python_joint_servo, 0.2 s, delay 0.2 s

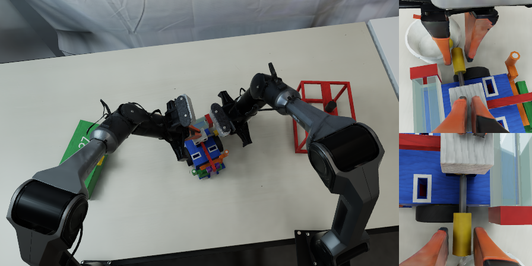R joints 17 115 -75 35 54 -111, 345 -83 73, -4 45 -89, 95 28 10, 14. L joints -17 110 -68 -60 46 100, 323 -7 118, 6 -69 -72, -99 -10 1, 0. Camera 9 -5 867, 39 -1 -92, -12 -99 -4
right.servo_j([0.304, 2.015, -1.305, 0.607, 0.949, -1.935])
right.gripper.move(0.014)
left.servo_j([-0.305, 1.915, -1.194, -1.049, 0.804, 1.749])
left.gripper.move(0.000)

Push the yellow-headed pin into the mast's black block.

right.servo_j([0.303, 2.040, -1.345, 0.613, 0.984, -1.940])
right.gripper.move(0.000)
left.servo_j([-0.311, 1.932, -1.176, -1.039, 0.789, 1.749])
